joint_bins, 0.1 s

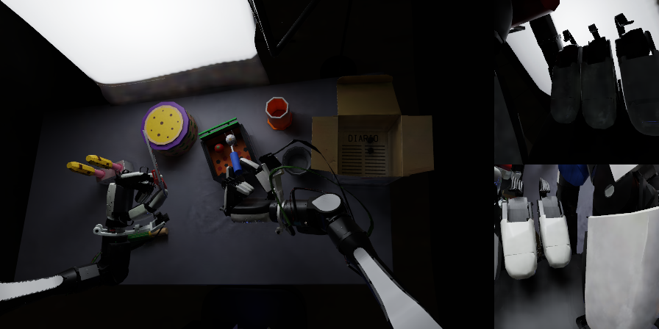R joints -40 -57 67 -70 55 -117, 466 -82 180, 81 33 -48, 45 -88 14, 17, tips 40 92 66, 43 49 71, 22 73 5, 37 71 -9, 48 71 -25. L joints 57 -60 44 -43 -85 17, 421 95 215, 25 -78 57, 94 35 7, 17, tips 44 -92 69, 44 -48 71, 22 -72 11, 34 -72 -3, 47 -70 -18. Camera 312 -245 867, 22 19 -96, 0 -98 -20

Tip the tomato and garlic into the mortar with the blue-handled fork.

129 130 126 127 128 129 0 128 128 128 128 128 128 128 128 128 128 128 128 128 128 128 128 128 128 128 128 128 0 128 128 128 128 128 128 128 128 128 128 128 128 128 128 128
